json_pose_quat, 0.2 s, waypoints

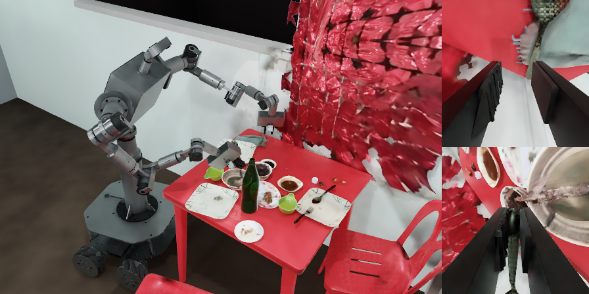R 479 -36 131, 55 53 -65, -68 -17 -72, 11. L 507 404 68, -14 38 -91, -96 -29 3, 32. Camera 893 -1480 1259, -28 78 -56, 94 34 0
{"right": {"position": [0.479, -0.036, 0.131], "rotation": [0.411, -0.761, 0.494, -0.093], "gripper": 0.011}, "left": {"position": [0.507, 0.404, 0.068], "rotation": [0.113, -0.784, 0.584, 0.176], "gripper": 0.032}}

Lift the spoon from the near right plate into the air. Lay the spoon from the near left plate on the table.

{"right": {"position": [0.469, 0.012, 0.137], "rotation": [0.450, -0.733, 0.506, -0.067], "gripper": 0.000}, "left": {"position": [0.469, 0.443, 0.069], "rotation": [0.148, -0.753, 0.596, 0.236]}}
